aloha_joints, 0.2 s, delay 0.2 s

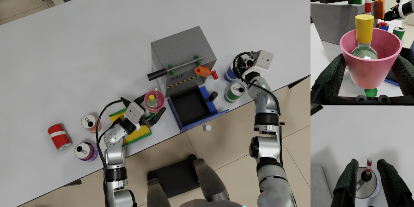R joints -41 -30 -26 40 33 40 -10, 440 -359 111, 81 -30 -50, -48 -83 -27, 29. L joints -42 28 -16 22 -22 17 -51, 387 10 144, 44 -88 -18, -89 -45 0, 62. Camera 175 81 869, 28 -10 -96, -33 -94 0
[-0.731, 0.491, -0.287, 0.385, -0.375, 0.294, -0.889, 0.84, -0.714, -0.521, -0.460, 0.705, 0.569, 0.693, -0.173, 0.39]

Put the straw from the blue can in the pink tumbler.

[-0.731, 0.491, -0.287, 0.385, -0.375, 0.294, -0.889, 0.29, -0.713, -0.523, -0.459, 0.687, 0.569, 0.704, -0.181, 0.00]
